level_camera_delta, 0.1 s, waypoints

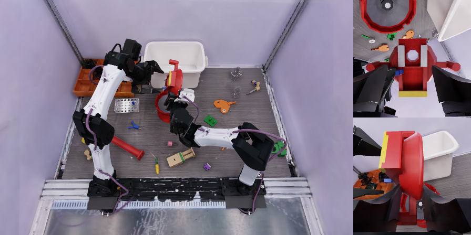R -9 714 531, -1 -9 100, 95 32 3, 36. L -78 694 577, 44 85 30, 12 -38 92, 86. Camera 968, 0 87 49, 100 0 0

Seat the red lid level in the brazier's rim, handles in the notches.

R502500500501501501484 L512524514500498499500
